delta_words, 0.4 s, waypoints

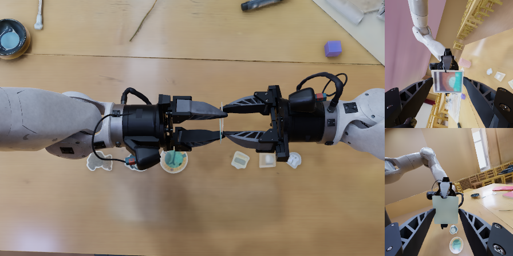R 59 647 157, -100 0 0, 0 34 94, 49. L 42 643 157, 100 2 -1, -2 94 -34, 60. Camera 858, 0 97 23, 100 0 0

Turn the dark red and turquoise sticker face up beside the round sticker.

R right 1 open 13 L up 1 tipaway 0 close 11
